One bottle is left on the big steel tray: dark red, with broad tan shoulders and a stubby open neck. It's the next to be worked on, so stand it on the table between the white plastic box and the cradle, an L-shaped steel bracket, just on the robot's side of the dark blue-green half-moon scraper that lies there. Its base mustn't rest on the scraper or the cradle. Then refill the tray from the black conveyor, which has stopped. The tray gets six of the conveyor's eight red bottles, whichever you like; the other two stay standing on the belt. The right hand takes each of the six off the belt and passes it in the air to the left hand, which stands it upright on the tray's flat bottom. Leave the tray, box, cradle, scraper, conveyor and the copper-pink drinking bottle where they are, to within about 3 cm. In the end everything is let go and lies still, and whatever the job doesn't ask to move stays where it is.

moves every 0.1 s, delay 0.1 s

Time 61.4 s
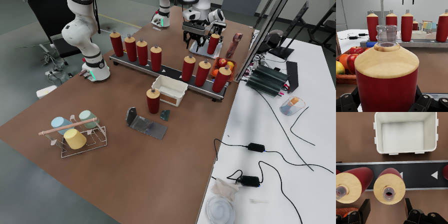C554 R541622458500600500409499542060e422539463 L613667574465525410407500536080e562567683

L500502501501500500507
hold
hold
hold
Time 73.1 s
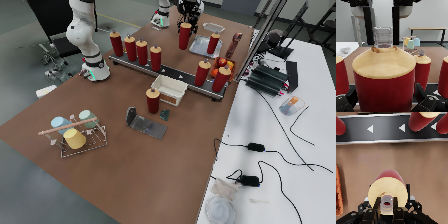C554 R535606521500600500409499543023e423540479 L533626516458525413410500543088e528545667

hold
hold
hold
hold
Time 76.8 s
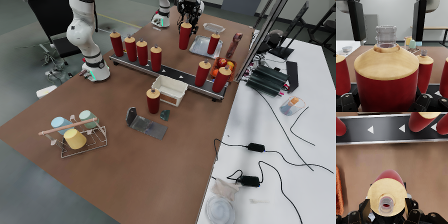C554 R535605520500600500410500543060e422539479 L534626516459526412409499542077e528545668

R479495475 L519502539500499499490
R471497474 L520502543
R465499474 L521502545
R461503475 L523502546501499498490
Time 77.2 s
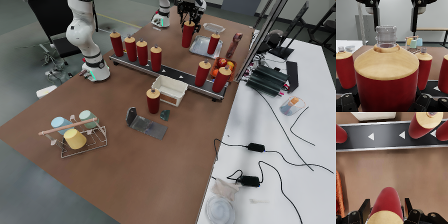C554 R532605514499600499410500543060e418536477 L541626525460525412409499541077e528541673

R458507476 L524501547
R458509477 L523502546501499498490
R457510477 L523502546
R457511478 L523503546
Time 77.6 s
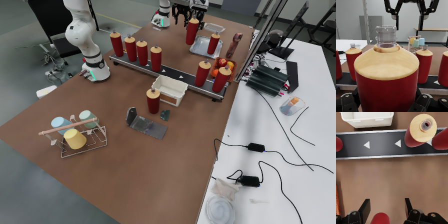C554 R523608507499600499410499543060e408531475 L550626537463524410408499538077e527537679

R458510478 L522503545501501498490
R459510478 L523503545501500499490
R459510478 L523503545
R460509479 L522503544
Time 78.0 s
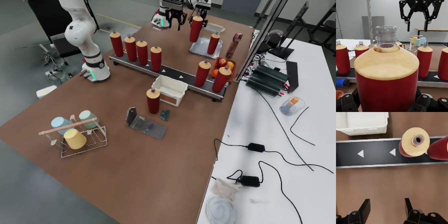C554 R512611501498600499410499543060e397527475 L559626549464524410407499537077e527535684

R460509479 L522502544502500498490
R460509480 L523502544
R461509480 L522501543
R461509480 L522501543
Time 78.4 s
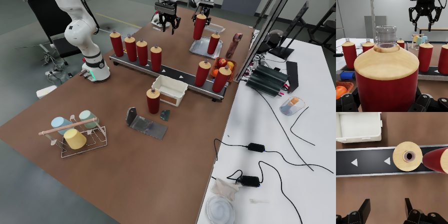C554 R502615495498600499410499543060e387525474 L568626561466525409406500535077e526533689

R461509479 L523501543
R462509480501499498500 L523502543
R463509480501499498500 L523503542
R463509481501499497500 L523505542
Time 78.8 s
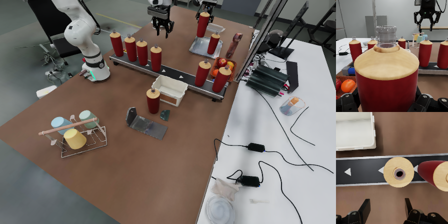C554 R492619488497600499410498543060e378524474 L577626572466525409406501535077e527532692

R465508482502499497500 L522505541
R474504487502499497500 L519517535
R483501492501499497500 L516529530
R492498497501499497500 L513537523
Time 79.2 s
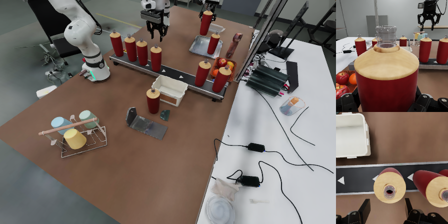C554 R484622483498600499410498543060e370524474 L585627584467525409406501535077e530533695

R496497500501498498500 L506547511
R498497501 L502553502
R499497501 L499555495
R499497500 L500556491
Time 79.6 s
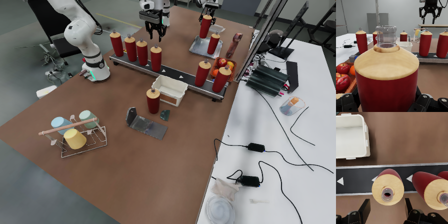C554 R483622483498600500410498543060e367524475 L587638589466526409406499535077e535536695

R498498499 L501556488
R498499500 L502553486
R498500501 L502542486
L502536486
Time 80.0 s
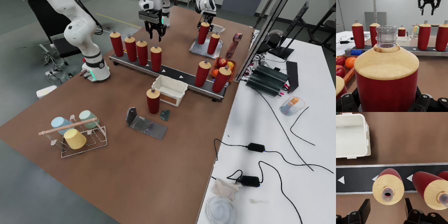C554 R482621483499600500409499542060e366524475 L586652588465526410407499536077e543542691

L502531488
L502529489
L502527490
L501525491
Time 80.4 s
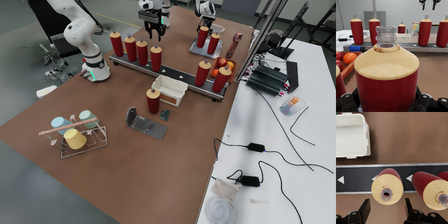C554 R482621483500600500409500542060e366524475 L586659587464526410407499537077e548547689

L501522491
L501520492
L501520492
L500520492
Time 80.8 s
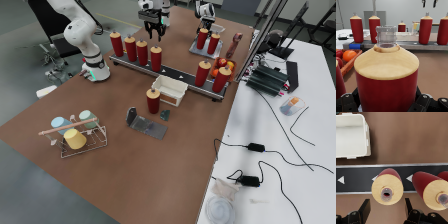C554 R482621483500600500409500542060e366524475 L586663586464525410407499537077e550549688

L500521492
L500518492
L500516492
L500513493
